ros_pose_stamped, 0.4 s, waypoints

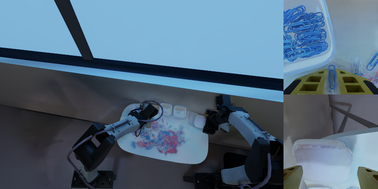R 294 -304 43, 10 13 -99, -95 31 -6, 68. L 318 58 17, 37 -6 -93, -17 -99 0, 7. Camera 27 55 898, 46 2 -89, 2 -100 -1
right_pose: {position: {x: 0.2936, y: -0.3037, z: 0.0426}, orientation: {x: -0.585, y: 0.806, z: 0.025, w: 0.081}}
right_gripper: {position: 0.0683}
left_pose: {position: {x: 0.3176, y: 0.0578, z: 0.0170}, orientation: {x: 0.978, y: -0.084, z: 0.190, w: 0.015}}
left_gripper: {position: 0.0072}

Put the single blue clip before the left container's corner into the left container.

right_pose: {position: {x: 0.3016, y: -0.3042, z: 0.0532}, orientation: {x: -0.586, y: 0.805, z: 0.012, w: 0.096}}
right_gripper: {position: 0.0680}
left_pose: {position: {x: 0.3211, y: 0.0519, z: 0.0349}, orientation: {x: 0.974, y: -0.081, z: 0.209, w: 0.030}}
left_gripper: {position: 0.0035}
